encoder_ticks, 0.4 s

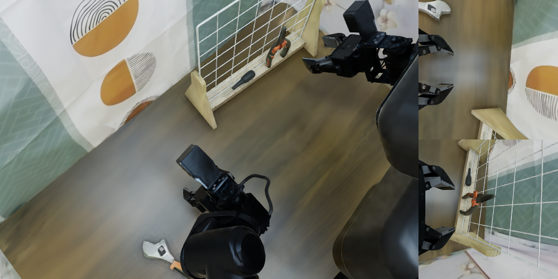R joints 51 -19 -16 -139 -32 38 -11, 280 -328 143, 76 -4 -65, -7 -100 -2, 72. L joints 13 24 -29 -127 62 53 61, 306 87 106, 56 -6 -83, -8 -100 1, 56. Camera 178 213 944, 20 -25 -95, -78 -62 0
2626,1833,1870,465,1689,2485,1927,72,2198,2316,1719,603,2750,2648,2747,56

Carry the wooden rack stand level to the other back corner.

2593,1824,1828,491,1638,2525,1904,63,2115,2246,1639,663,2688,2651,2743,51
